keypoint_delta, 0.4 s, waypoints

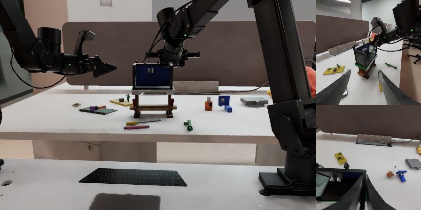R 45 90 965, -1 48 88, 100 1 0, 8. L -154 85 876, 85 12 51, 51 1 -86, 67. Camera 264, 0 23 97, 100 0 0

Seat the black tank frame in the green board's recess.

R501503499508502498492501498 L500500500503501496498501504
